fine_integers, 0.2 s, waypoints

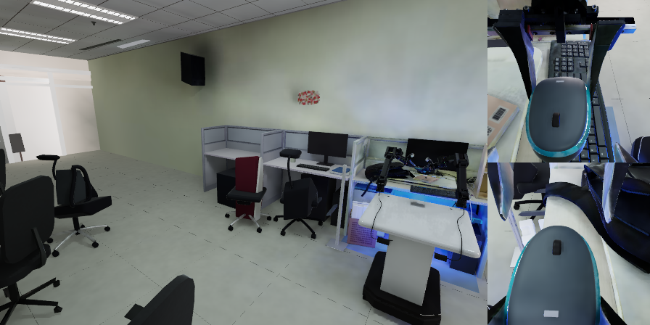R 412 -12 222, 4 89 -45, 100 -3 3, 60. L 415 67 247, -2 -90 -44, -100 2 1, 82. Camera -2638 73 901, 79 56 -24, 58 -82 0
41178,-1230,22205,-15584,-15434,-9934,5952,41471,6703,24742,15253,-15440,9419,8167

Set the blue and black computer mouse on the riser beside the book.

42888,-3518,21378,-16969,-14661,-10269,1891,41024,9736,25793,15627,-15225,9781,8186
